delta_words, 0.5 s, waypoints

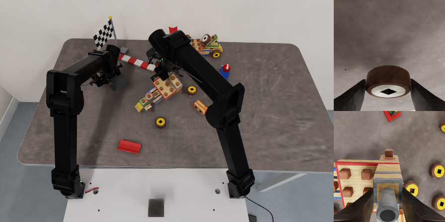R 17 647 581, 1 92 40, 80 -25 55, 31. L -298 781 660, -34 87 37, -75 -1 -66, 51. Camera 836, 1 86 52, 100 -1 0

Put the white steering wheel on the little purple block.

R right 0 close 31 L right 17 up 52 near 56 tipaway 4 cw 11 tipleft 3 close 41
